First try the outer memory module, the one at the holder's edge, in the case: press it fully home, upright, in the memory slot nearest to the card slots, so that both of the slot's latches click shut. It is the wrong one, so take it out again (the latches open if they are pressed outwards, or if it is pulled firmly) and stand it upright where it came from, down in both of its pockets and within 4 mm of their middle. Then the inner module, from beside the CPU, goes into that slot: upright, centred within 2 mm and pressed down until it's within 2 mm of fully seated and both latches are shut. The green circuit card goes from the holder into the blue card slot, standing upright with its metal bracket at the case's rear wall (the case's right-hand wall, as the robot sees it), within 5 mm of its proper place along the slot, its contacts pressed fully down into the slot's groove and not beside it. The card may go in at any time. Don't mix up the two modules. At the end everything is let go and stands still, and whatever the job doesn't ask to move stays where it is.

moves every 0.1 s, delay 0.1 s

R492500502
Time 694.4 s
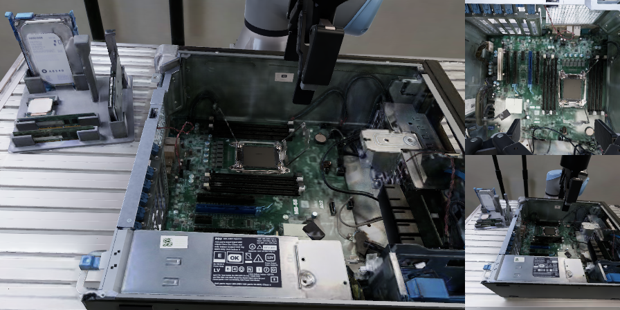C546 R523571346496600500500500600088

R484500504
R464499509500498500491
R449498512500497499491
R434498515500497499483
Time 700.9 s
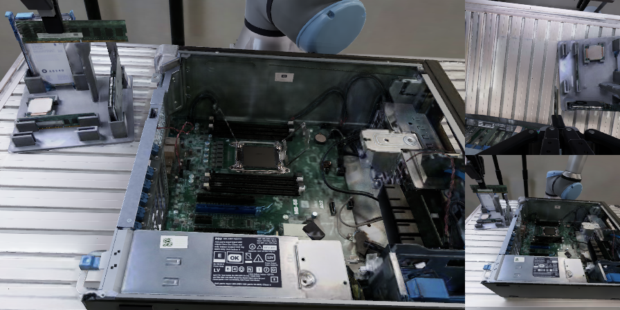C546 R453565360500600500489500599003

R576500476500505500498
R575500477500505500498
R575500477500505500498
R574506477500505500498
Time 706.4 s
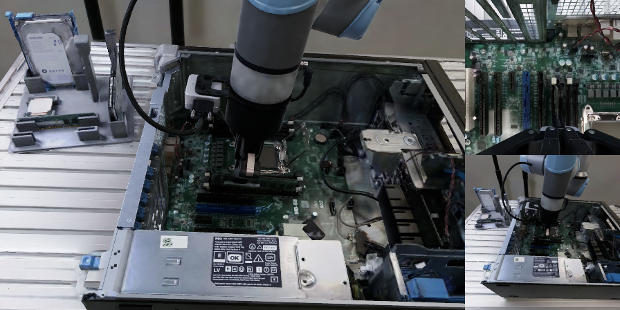C546 R509612341493600500503500600003

R501494499
R503495499
R506497499
R507498499
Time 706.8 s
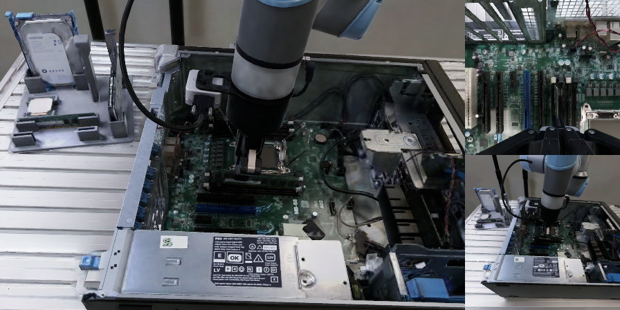C546 R510611341493600500503500600003

R506499499
R504499499
R502496499
R501492499
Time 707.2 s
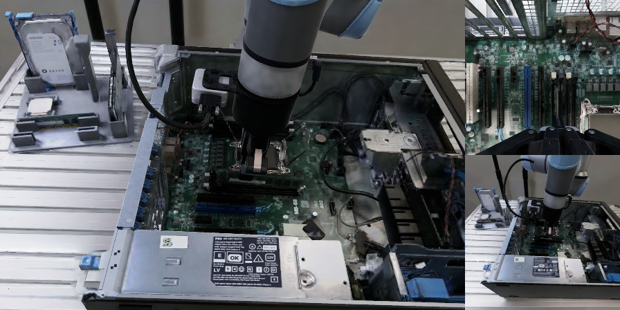C546 R511611341493600500503500600003

R500490499500499496498
R499491499500499493498
R498495499500500494498
R499497499
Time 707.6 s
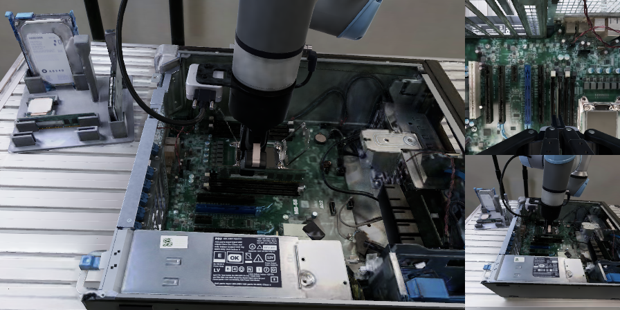C546 R511608341499600501502499600003

hold
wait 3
R500491499
R500483499
R500462499
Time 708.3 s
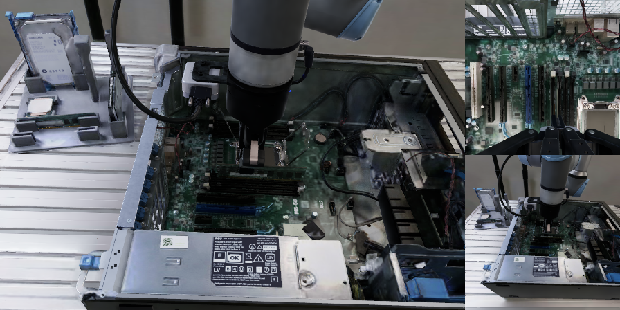C546 R511605341499600501503499600003

R500446500
R495430501
R490427503
R472433508499498500498
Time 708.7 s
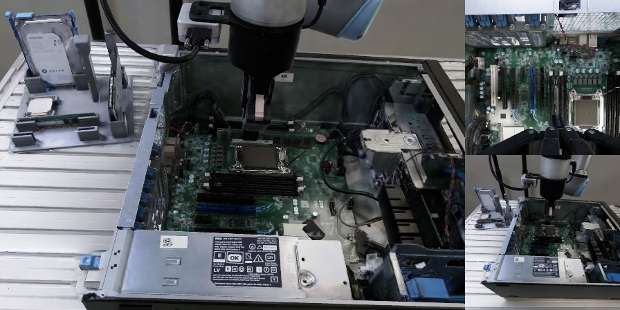C546 R509582342499600501503499600003

R458440513499497500498
R441460518500495500498
R434474520500495500498
R427491522500495500498
